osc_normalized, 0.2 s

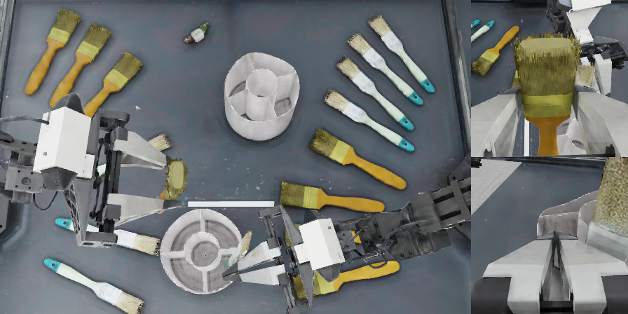R -119 1 112, -26 96 -13, 97 26 0, 0. L -22 77 262, -4 -91 -41, -100 3 5, 37. Camera -148 -4 822, 28 0 -96, -1 -100 0

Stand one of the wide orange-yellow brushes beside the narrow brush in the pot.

[0.000, 0.000, 0.000, 0.000, 0.000, 0.000, 1.00, -0.021, -0.095, 0.000, -0.097, 0.036, -0.065, 1.00]
